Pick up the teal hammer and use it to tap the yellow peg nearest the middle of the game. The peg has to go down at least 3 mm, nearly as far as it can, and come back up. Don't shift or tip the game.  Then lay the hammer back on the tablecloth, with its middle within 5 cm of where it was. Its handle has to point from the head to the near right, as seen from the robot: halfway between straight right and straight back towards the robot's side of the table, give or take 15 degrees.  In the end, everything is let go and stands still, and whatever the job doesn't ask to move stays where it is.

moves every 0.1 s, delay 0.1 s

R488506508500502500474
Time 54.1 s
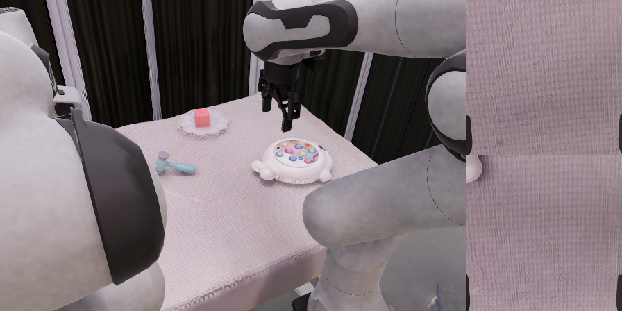C538 R524631453499600501544501410085e576550345 L413636396500600497541497409085e463550291

R477511515500505500474
R466517522499507500476
R469517518498506500491
R464519521497506500500
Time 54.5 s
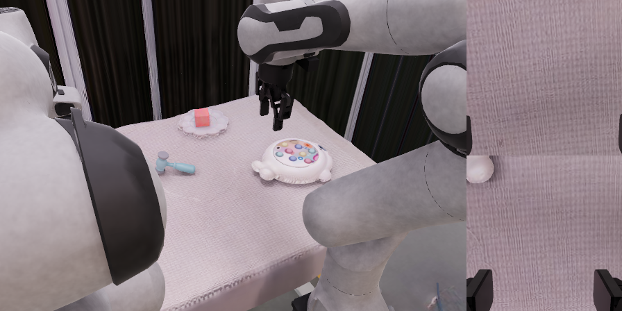C538 R520633456499600504541504409059e574548348 L413636396500600497541497409085e463550291

R461520523497507500500
R456521525497508501500
R464517519497507501500
R463518520496507501500
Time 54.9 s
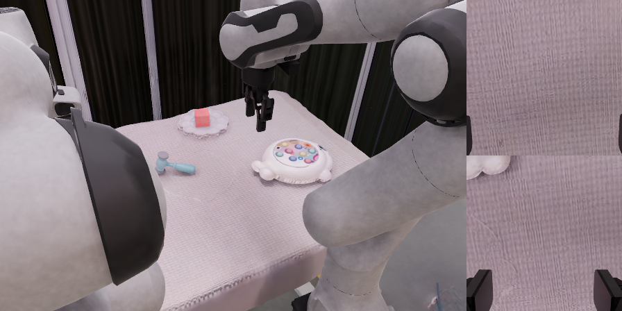C538 R512637462500600504536503407059e568544358 L413636396500600497541497409085e463550291

R461519522497508501500
R457520525497508502500
R464517519497506502500
R463519520497507501500
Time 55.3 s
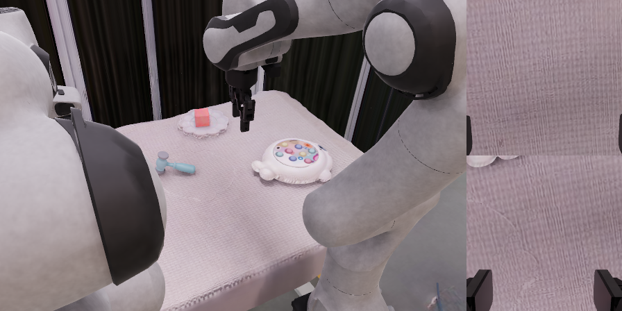C538 R503642468500600503530503405059e562542368 L413636396500600497541497409085e463550291

R462519521497508501500
R457520524498509501500
R465517519498507501500
R465519521498506501500
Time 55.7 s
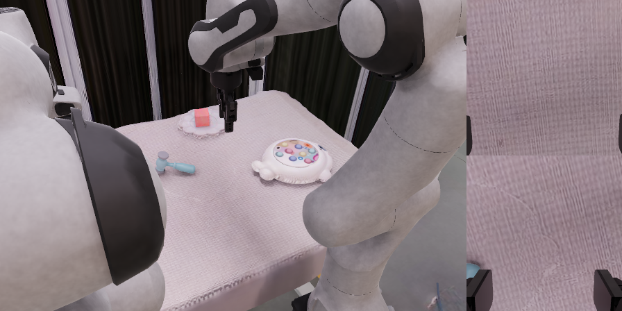C538 R493646473500600502523502403059e556541379 L413636396500600497541497409085e463550291

R464520523498507500500
R460521526499508500500
R468518521499506500500
R467520523499506499500
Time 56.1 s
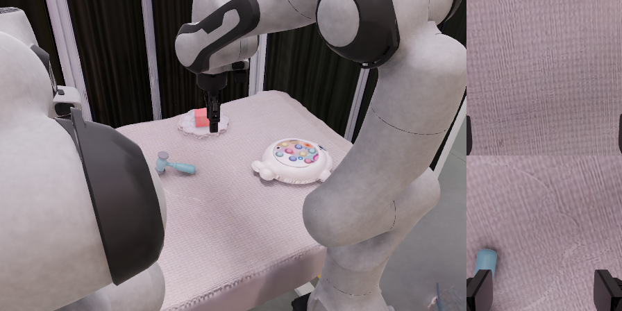C538 R484650478498600501516501401059e550542389 L413636396500600497541497409085e463550291

R466521525500507498500
R462522528500508498500
R469518523500505498500
R467520524500505499500
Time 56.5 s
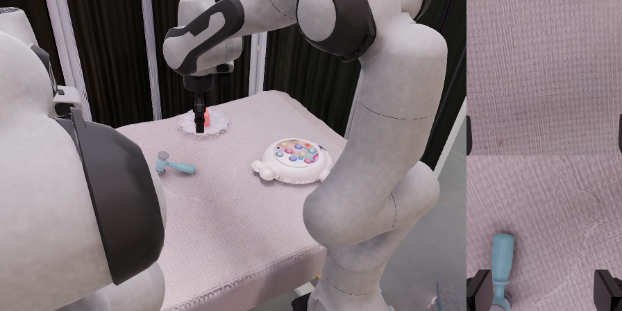C538 R475654484498600500510500400059e545545398 L413636396500600497541497409085e463550291

R466521526500506499500
R464521527501507498500
R469518523501506498500
R472518521500505498500
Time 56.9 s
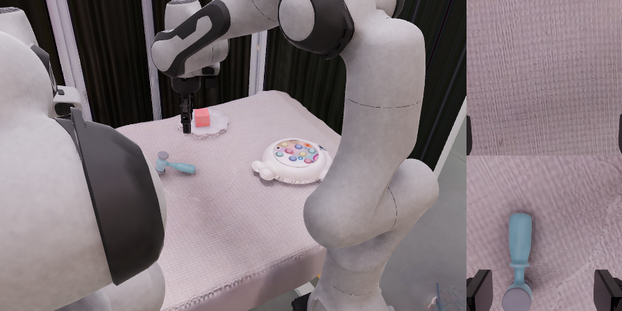C538 R466659490498600500504500400059e540549407 L413636396500600497541497409085e463550291

R476516519500505498500
R480513518500504498500
R483512516500504498500
R486510513500503497500
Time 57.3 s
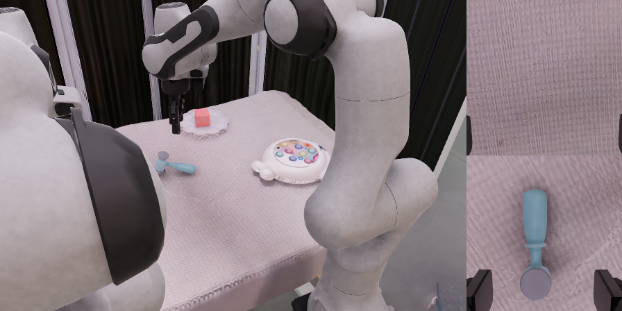C538 R459662494497600500499500400059e535553413 L413636396500600497541497409085e463550291

R489509511500503497500
R491508510500502497500
R492508509500502497500
R493508509500502497500
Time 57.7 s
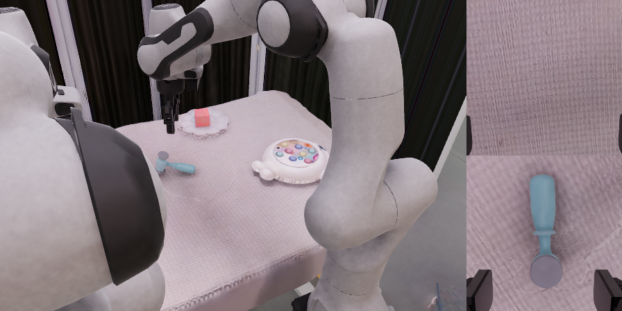C538 R455664497497600500497499400059e533556416 L413636396500600497541497409085e463550291

R493508509500502497500
R495508507500502497500
R498507506501501497500
R500506504501501496500
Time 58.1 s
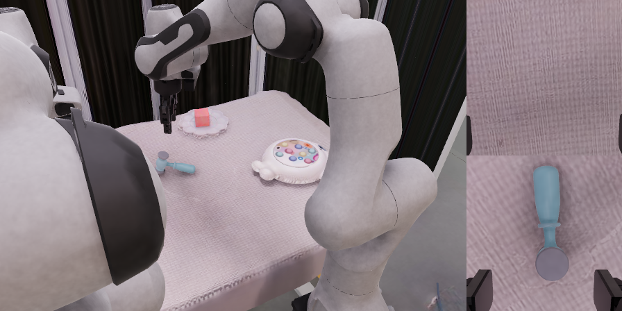C538 R453665498497600499496499400059e531557418 L413636396500600497541497409085e463550291

R501505503501501496500
R501504503500501497500
R501504503500501497500
R500504503
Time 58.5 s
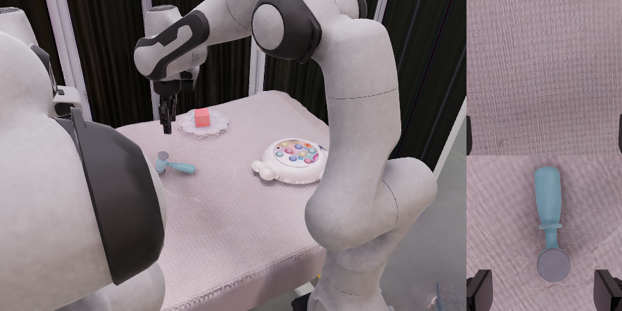C538 R453665498498600500495500400059e531558418 L413636396500600497541497409085e463550291

R500503503
R499502501
hold
hold
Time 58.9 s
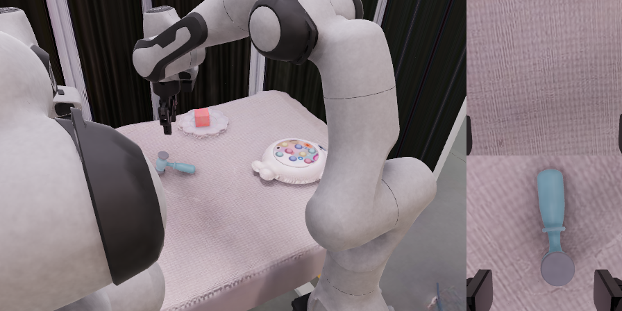C538 R453666499500600500495500400059e530559419 L413636396500600497541497409085e463550291

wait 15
R507513497500498500500
R512527495500497500500
R515534495500496500500
R516542496501495501500
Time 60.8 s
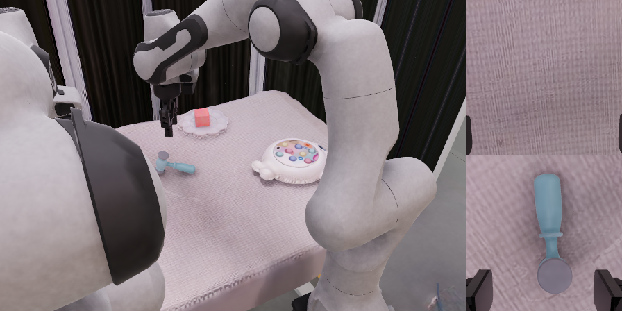C538 R455669498501600499495499400059e530559419 L413636396500600497541497409085e463550291

R515546498501494502500
R512544500501494502500
R508548501501494502500
R504548502501495502500
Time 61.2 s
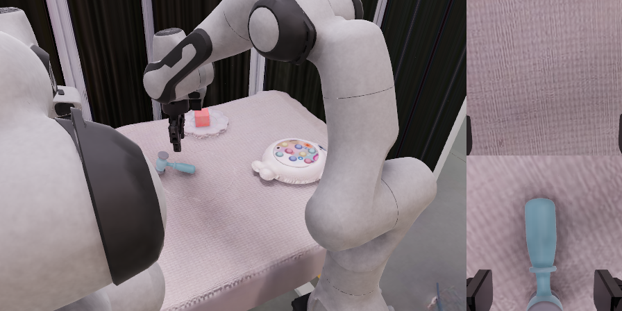C538 R460681496501600499498499400059e530560421 L413636396500600497541497409085e463550291

R502546503501495502500
R500535504500496502500
R498530505500497502500
R497525506501497502500
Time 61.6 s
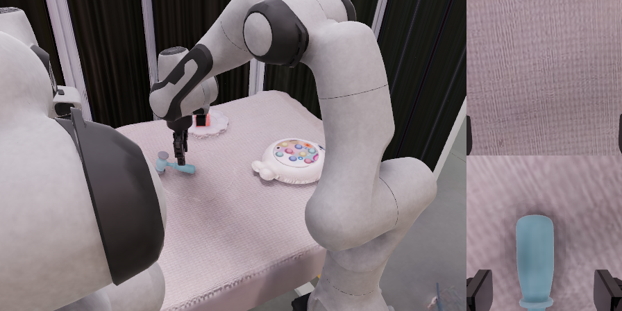C538 R461692495501600499500499400059e528563424 L413636396500600497541497409085e463550291

R497523507501497502500
R497523507501497501500
R497522507501498501500
R496520507
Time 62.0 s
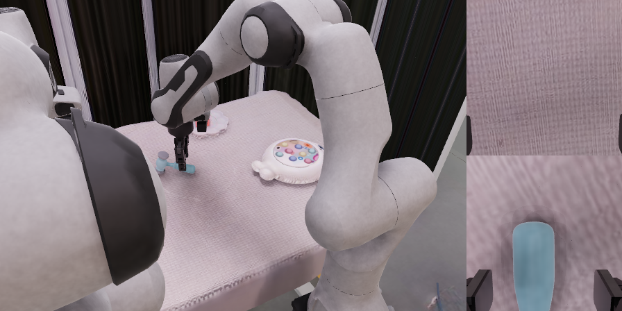C538 R462697495501600499501499400059e527565426 L413636396500600497541497409085e463550291

R495519507501498502500
R494518507502498502500
R494518507502498502500
R494516507
